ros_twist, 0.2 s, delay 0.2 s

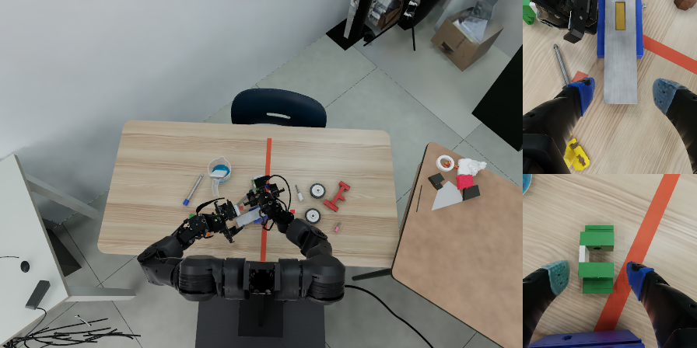R 371 20 37, 66 27 -71, 37 -93 0, 53. L 234 93 76, 29 -66 -69, -91 -42 2, 54. Camera -41 -6 1324, 35 1 -94, 2 -100 -1

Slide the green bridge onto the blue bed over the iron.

right_twist: {linear: {x: -0.003, y: 0.002, z: 0.003}, angular: {x: 0.00, y: 0.00, z: 0.00}}
right_gripper: {position: 0.013}
left_twist: {linear: {x: 0.000, y: 0.000, z: 0.000}, angular: {x: 0.00, y: 0.00, z: 0.00}}
left_gripper: {position: 0.055}
